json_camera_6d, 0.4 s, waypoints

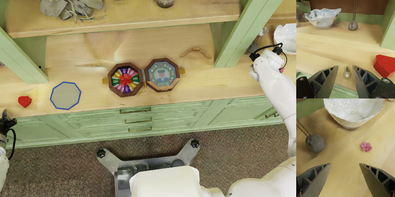R 534 -154 1077, 44 -16 88, 73 63 -25, 56. L -649 68 1037, -33 -60 72, 92 -36 13, 26. Camera 1233, 0 -34 -94
{"right": {"position": [0.534, -0.154, 1.077], "rotation": [0.519, -0.758, -0.394, 0.732, 0.633, -0.254], "gripper": 0.056}, "left": {"position": [-0.649, 0.068, 1.037], "rotation": [-0.181, -0.712, -0.679, 0.925, -0.358, 0.129], "gripper": 0.026}}

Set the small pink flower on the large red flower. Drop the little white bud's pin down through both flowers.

{"right": {"position": [0.584, -0.160, 1.083], "rotation": [0.574, -0.699, -0.426, 0.659, 0.703, -0.267], "gripper": 0.055}, "left": {"position": [-0.649, 0.068, 1.037], "rotation": [-0.180, -0.711, -0.680, 0.925, -0.357, 0.128], "gripper": 0.027}}
